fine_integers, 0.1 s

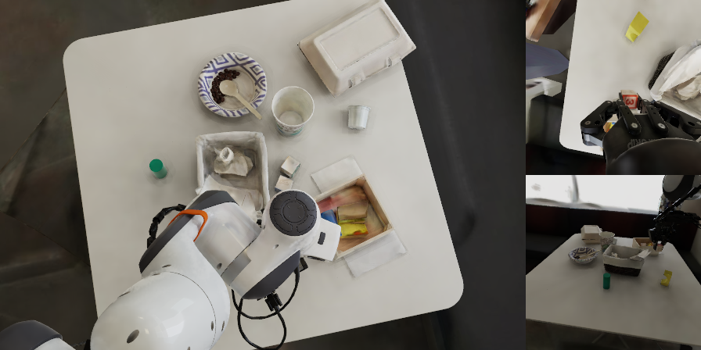R 415 -209 102, 0 1 -100, 73 68 1, 31. Camera 249 -211 1311, 23 6 -97, 25 -97 0
41479,-20930,10213,-12555,-28710,-185,3100

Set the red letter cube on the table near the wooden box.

38434,-20928,9929,-11454,-29262,3,1590
